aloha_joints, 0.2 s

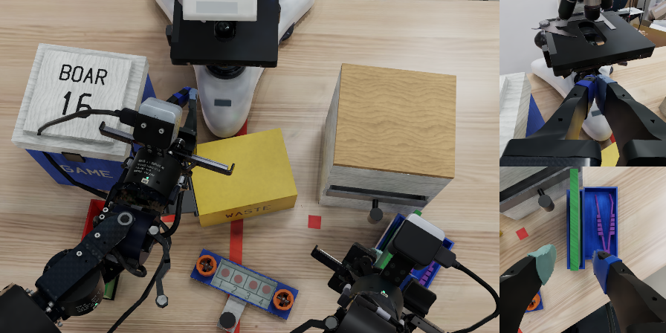R joints -30 -3 -7 130 -12 -37 -56, 196 -187 159, 50 -31 -81, -53 -85 0, 33. L joints -19 -28 48 87 -33 26 -6, 395 63 205, 95 -28 -14, -28 -96 -3, 0. Camera 58 -25 903, 33 1 -94, 4 -100 0
[-0.339, -0.484, 0.841, 1.525, -0.582, 0.460, -0.098, 0.00, -0.516, -0.047, -0.124, 2.269, -0.207, -0.639, -0.985, 0.33]

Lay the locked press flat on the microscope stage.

[-0.252, -0.555, 0.871, 1.609, -0.573, 0.447, -0.123, 0.40, -0.521, -0.049, -0.123, 2.261, -0.199, -0.643, -0.971, 0.34]
